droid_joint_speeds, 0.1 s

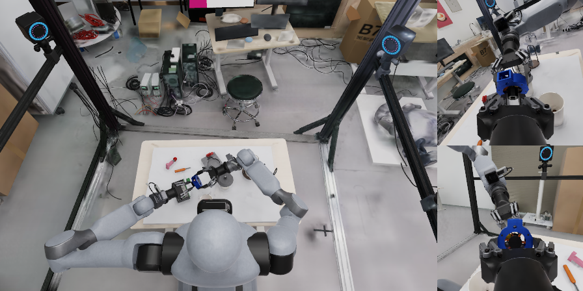R joints -19 67 -22 71 29 0 -80, 415 106 196, -33 90 -28, 94 35 1, 76. L joints 59 -11 12 -118 -29 -8 6, 407 126 187, 55 -73 -41, -83 -42 -35, 24. Camera -157 -11 1459, 54 0 -84, -1 -100 0

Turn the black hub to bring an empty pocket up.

[0.00, 0.01, 0.00, -0.01, -0.01, 0.00, -0.01, 0.61, 0.14, -0.05, 0.07, -0.08, 0.40, 0.05, -0.45, 1.00]
